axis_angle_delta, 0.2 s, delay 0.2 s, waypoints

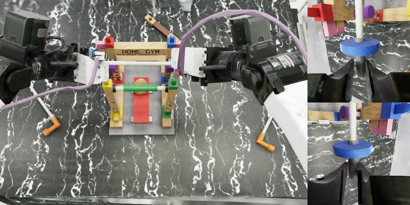R 381 -147 216, 41 52 -75, 87 3 49, 16. L 367 161 218, 46 -46 -76, -86 -3 -51, 16. Camera 61 -27 803, 34 0 -94, 4 -100 2

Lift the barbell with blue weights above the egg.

right position: 1.0 0.1 0.0; rotation: -0.43 -0.55 0.72 0.7; gripper: 0.0
left position: 0.9 0.1 -0.2; rotation: -0.43 0.90 0.04 0.9; gripper: 0.1
